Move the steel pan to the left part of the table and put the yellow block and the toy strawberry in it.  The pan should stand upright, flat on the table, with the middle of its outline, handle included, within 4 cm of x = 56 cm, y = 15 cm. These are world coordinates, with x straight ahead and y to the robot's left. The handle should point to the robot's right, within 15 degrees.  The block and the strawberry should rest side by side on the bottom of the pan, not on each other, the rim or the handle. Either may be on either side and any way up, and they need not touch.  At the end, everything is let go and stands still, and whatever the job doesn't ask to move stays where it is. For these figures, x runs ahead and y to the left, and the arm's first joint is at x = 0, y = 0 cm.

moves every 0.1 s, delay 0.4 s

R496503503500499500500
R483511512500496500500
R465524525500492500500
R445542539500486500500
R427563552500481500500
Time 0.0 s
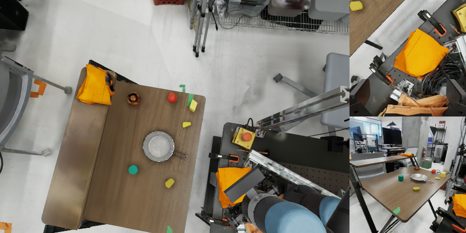C579 R549669226501600500581499559085

R415585560500477500500
R432572548500481500500
R430587549500479500500
R432601547500477500500
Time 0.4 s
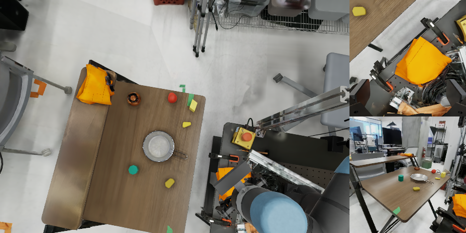C579 R542673231501600500577499564085

R447583536500482500500
R448596535500480500500
R453603531499480500500
R457608528499480500500
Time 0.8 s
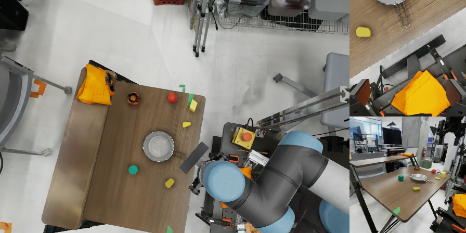C579 R522694246501600500563499577085

R464603523499481500500
R474583516500485500500
R484557509500490500500
R491534504500494500500
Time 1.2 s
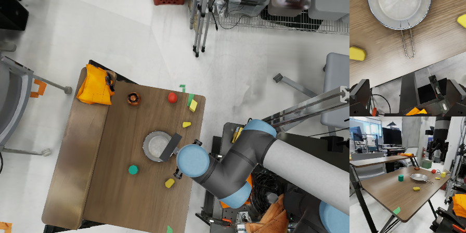C579 R510714253500600500551500586085

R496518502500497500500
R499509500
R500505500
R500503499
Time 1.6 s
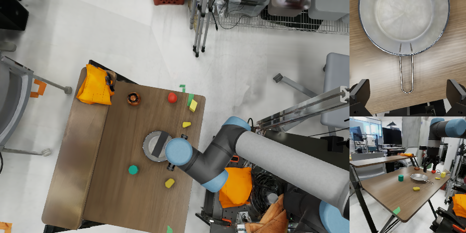C579 R503735258500600500540500592085

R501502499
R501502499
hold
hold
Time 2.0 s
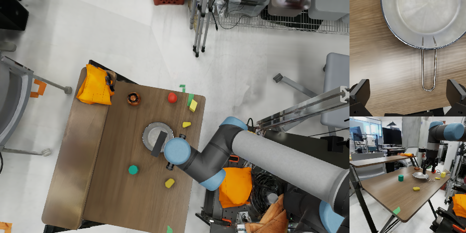C579 R502738259500600500538500592085

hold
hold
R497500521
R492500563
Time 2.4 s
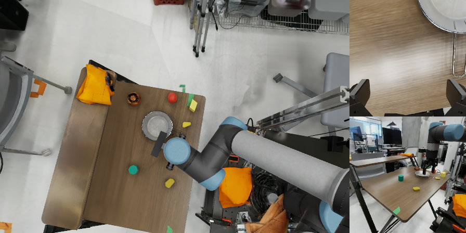C579 R502738259500600500538500592085

R490500586
R492499577
R495499557
R497499534
R498499518
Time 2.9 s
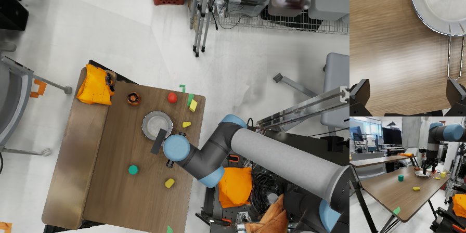C579 R502738263500600500538500593085

R499498510
R499498505
R499499502
R500499499
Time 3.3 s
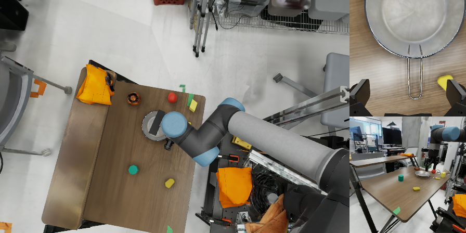C579 R500739279500600500538500593085

R500500498
R500500497
R500500497
R500500497
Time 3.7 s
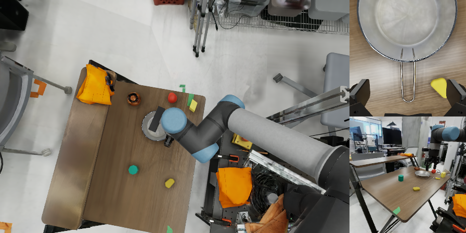C579 R500738281500600500538500592085

R500500498
hold
hold
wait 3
R502505500500499500460
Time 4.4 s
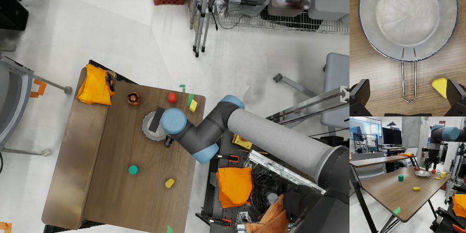C579 R500738280500600500538500592085

R504510500500499500460
R506514499500498500460
R507517499
R506515500499499500460
R505516500499499500473
R504516500499500500488
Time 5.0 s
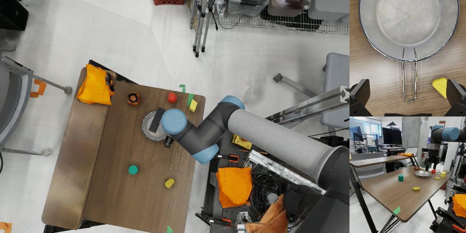C579 R500739280500600500538500593080

R503517500499500499489
R503517500500500499494
R502516500
R502515500
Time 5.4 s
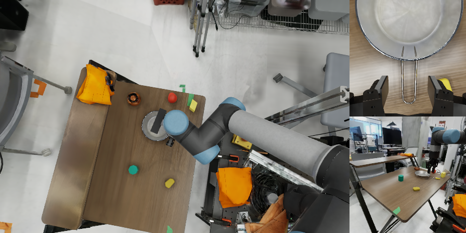C579 R501742280499600500537500593040

R502514500
R502513500
R502512500
R501511500
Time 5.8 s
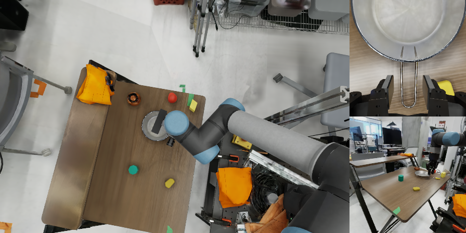C579 R501745280500600500537500593034

R501511500
R501510500
R501510500
R502509500
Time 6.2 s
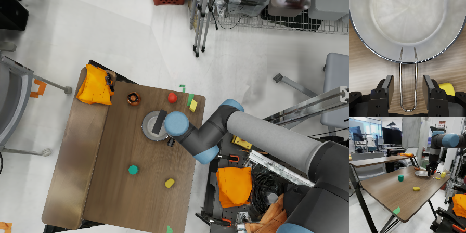C579 R502747280500600501537500593034

R502509500
R502509500
R502508500
R502508500
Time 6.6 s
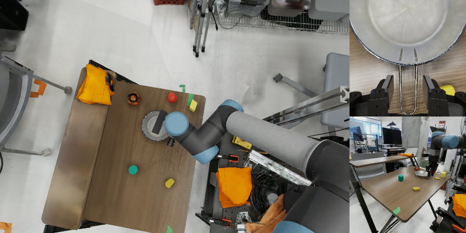C579 R501748280500600501537500593034

R502508500
R501508500
R501508500
R501508500
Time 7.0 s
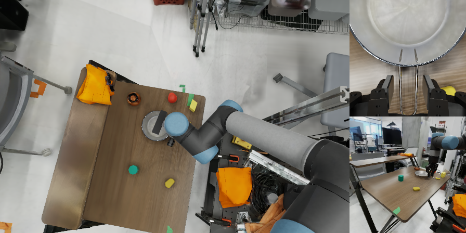C579 R502750280500600501537500593034

R502508500
R502507500
R502506500
R502505500
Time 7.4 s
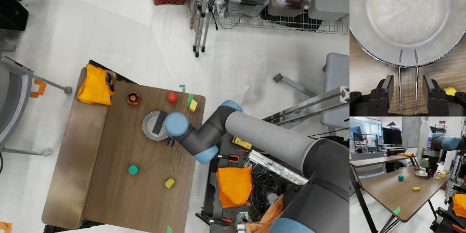C579 R502751280500600500537500593034

R501505500
R501504500
R501503500
hold
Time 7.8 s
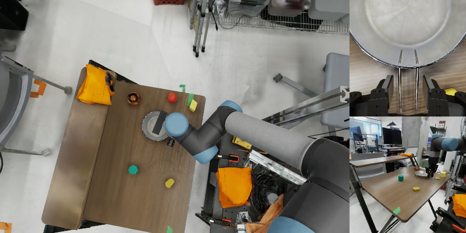C579 R502751280500600500537500593034

hold
hold
hold
hold
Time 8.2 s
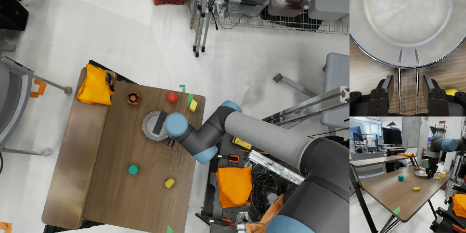C579 R502753280500600500537500593034

R499499501500500501466
R499499501500500501466
R499492501500500501466
R500485500
R499470497500500500475
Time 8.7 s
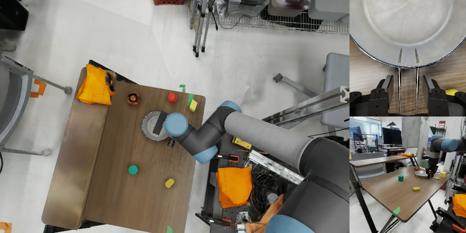C579 R502753280501600500537500593034

R499457495500500500479
R493448479500500500479
R487442463500500500479
R487454466
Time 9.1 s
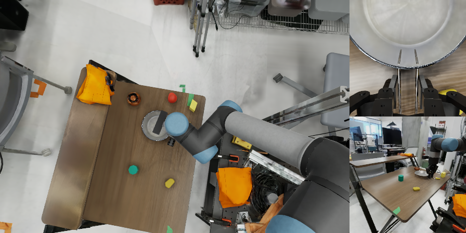C579 R502751280500600500537500593021

R489467473
R493480483
R495488491
R497492496
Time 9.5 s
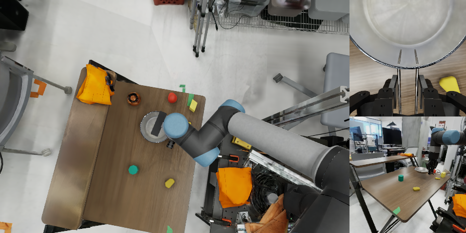C579 R501741276500600500537500593021

R498495498
R499497500
hold
hold
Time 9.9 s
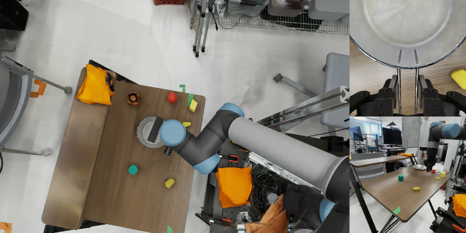C579 R499735271500600500537500593021

R500502502
R500502502
R500502501
R501502501
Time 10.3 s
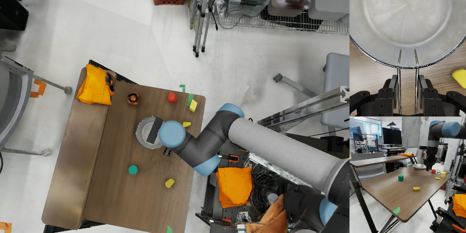C579 R499734270500600500537500593021

R501502501
R501502500
R501502500
R501502499
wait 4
R500500498500499500490
R497501494500495500490
R494501489500489500490
R489501481500481500490
R485502474500474500490
R481502466500467500490
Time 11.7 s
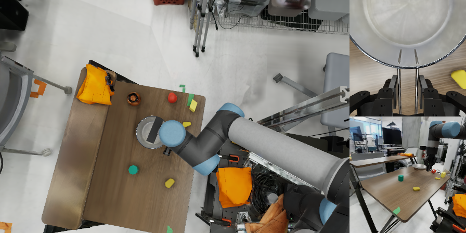C579 R499734271500600500536500593021

R478502459500460500490
R476502453500454500490
R474502448500450501490
R474502444500446501490
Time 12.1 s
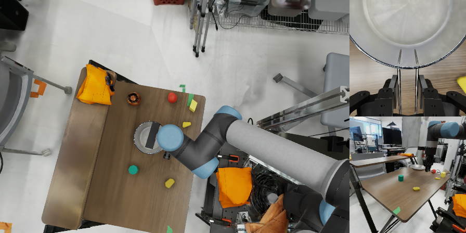C579 R497735267500600500524500597021

R474502441500444501490
R475502438500442501490
R476502437500442501490
R478502437500443500490
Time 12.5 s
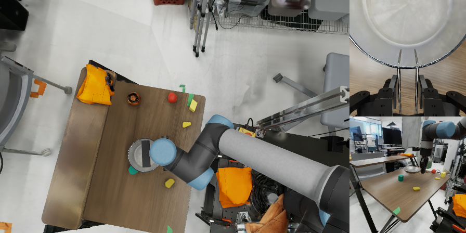C579 R492736256501600500488501599021

R480502438500445500490
R482502440500448500490
R485501444500451501490
R488501450500456501490
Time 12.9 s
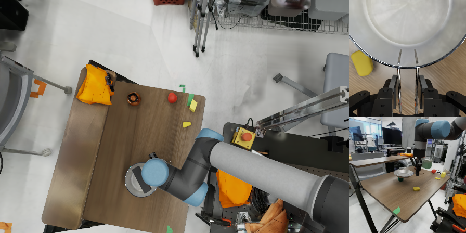C579 R487737241500600499444501583021

R490501457500462501490
R492500465500470501490
R493500475500478501490
R494499484500486500490
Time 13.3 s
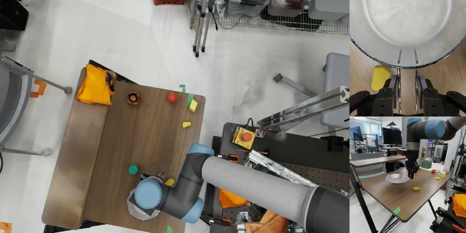C579 R483738227501600499414501550021

R495499491500492500490
R496498495500496500490
R497498497
R498498499
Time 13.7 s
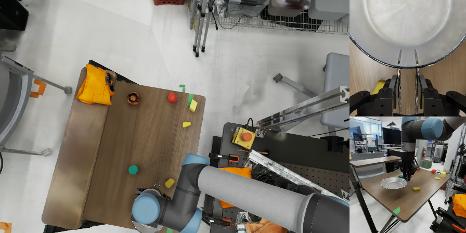C579 R481738217501600500403501524021

R498498499
R498498500
R498499500
hold
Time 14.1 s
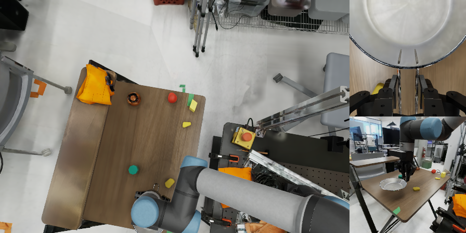C579 R481738216501600499402501521021

hold
hold
hold
hold
R501506500
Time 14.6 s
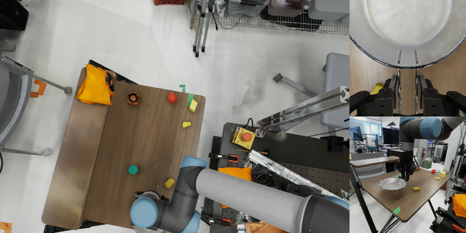C579 R480738216500600500402501520021

R501512500
R501518500
R501521500
R502524500
R502525500
R502526500
R502526500
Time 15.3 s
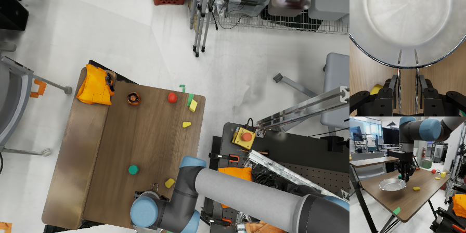C579 R480740216500600500402500520021

R502525500
R502521500
R502518499
R502513499500500500522
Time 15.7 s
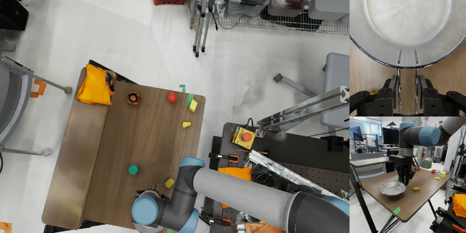C579 R480745216500600500402500520021

R503510499500500500522
R503506499500500500522
R503503500500500500522
R502495500500500500521
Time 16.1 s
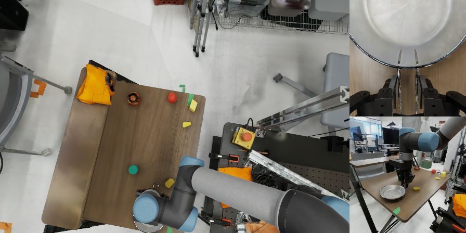C579 R480750216500600500402500520021

R502487500500500500506
R503471502
R504457504
R511446521500500500510
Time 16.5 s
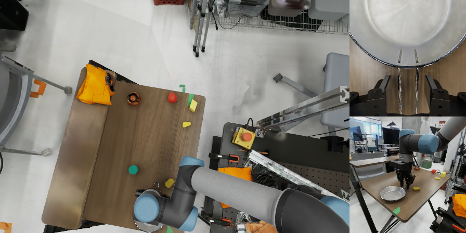C579 R480752216500600500402500520040

R517440538501500500509
R515452536501500500509
R512466529501500500509
R509480518
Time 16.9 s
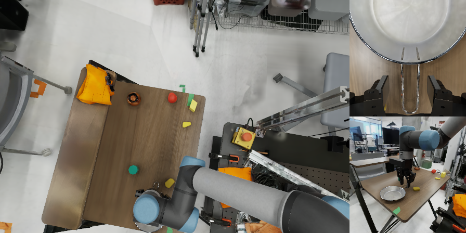C579 R480747216500600500402501520043

R506489509
R504494505
R503497502
hold
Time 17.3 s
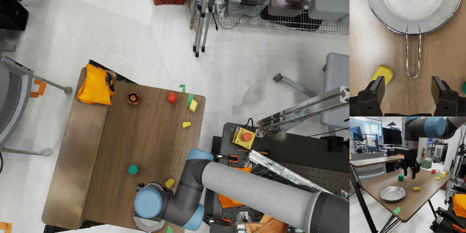C579 R483735224500600500402500520052

hold
R500502498
R499502498
R499501499
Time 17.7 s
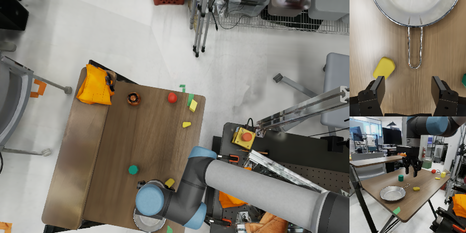C579 R484733226500600500402500520052

R499501499
R499501499
hold
hold
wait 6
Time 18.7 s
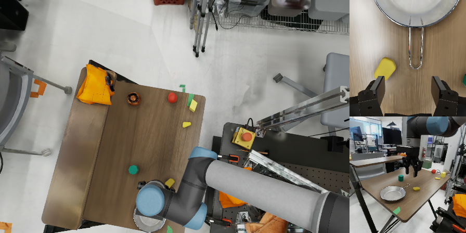C579 R485733226501600500402500520052

R500500511
R504502539500502501500
R513505580500504501500
R526508625499507500500
R525508611499506500500
R542510637499508500500
R535507603500506500500
R552509625500507500500
R543506595500505500500
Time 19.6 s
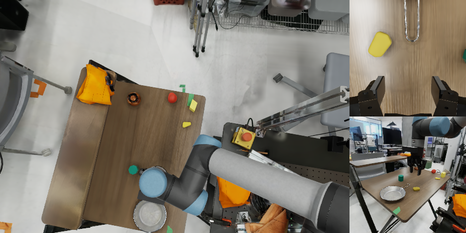C579 R488735246500600500403500524052

R561508614500506500500
R574509621500507500500
R563507598500506500500
R567507592500506500500
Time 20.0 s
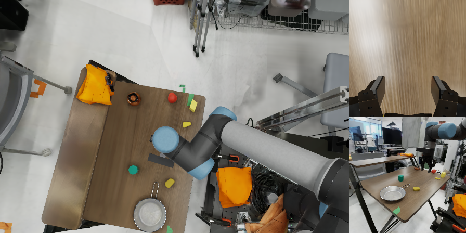C579 R496736270500600500404500529052

R555506571500504500500
R540504549
R526503531
R515501517
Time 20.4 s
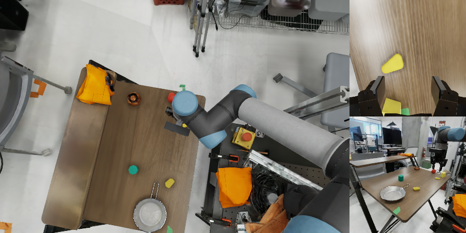C579 R510738296500600500406500533052

R508500509
R504500504
R502500502
hold
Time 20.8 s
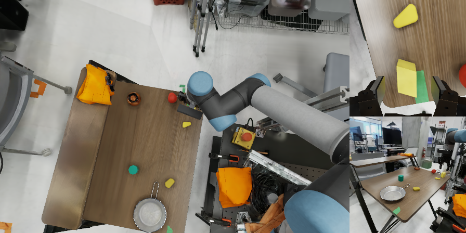C579 R521739310500600500407500536052

hold
hold
hold
hold
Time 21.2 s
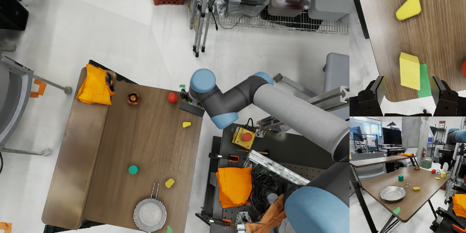C579 R522739311500600500407500536052

hold
R498505499
R498509499500499500500
R498512499
R498512499500498500500
R499513499
R500513498
R500513498
R501513498
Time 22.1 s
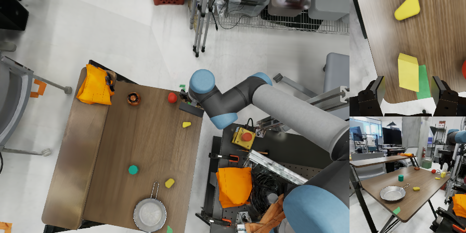C579 R522741311500600500407500536052

R501512498
R501511498
R501510498
R501509498
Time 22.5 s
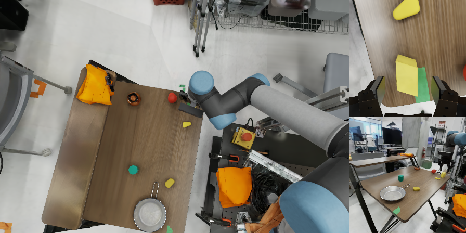C579 R521744311500600500406500535052

R501509498
R501508498
R501508498
R501507498
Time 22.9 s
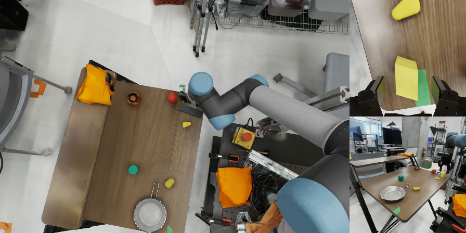C579 R521746311500600500406500535052

R501507498
R502506498
R502506499
R502506499
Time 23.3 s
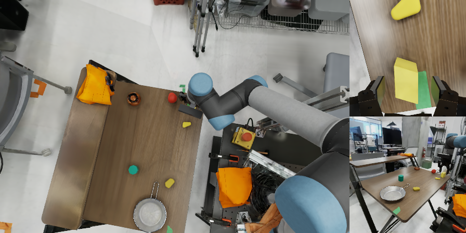C579 R521748311500600500406500535052

R502506499
R501506499
R501506498
R502506498
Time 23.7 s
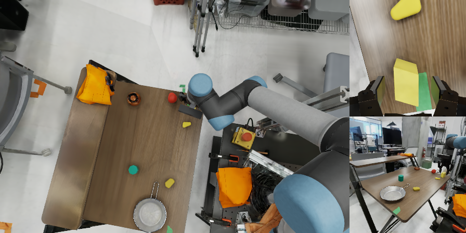C579 R521749311500600500406500534052

R502506498
R502505498
R502504499
R501503499
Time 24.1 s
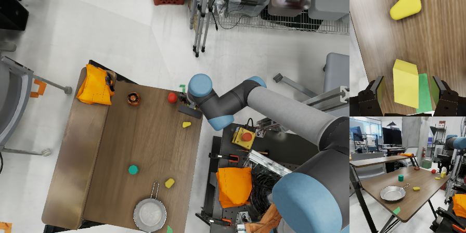C579 R521750311500600500406500534052

R501502499
R501502499
R501501499
hold
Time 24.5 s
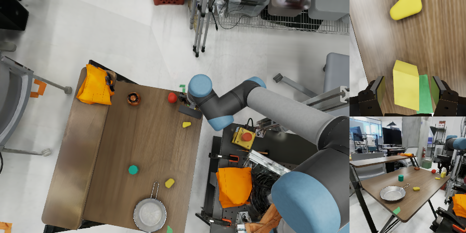C579 R521750311500600500406500534052

hold
hold
hold
R500500500500500500460
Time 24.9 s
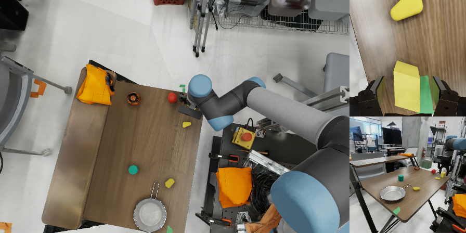C579 R521751311500600500406500534052

R500500500500500500460
R500493500500500500460
R500485500
R499470498500500500460
R498456497501500500472
R491447481501500500475
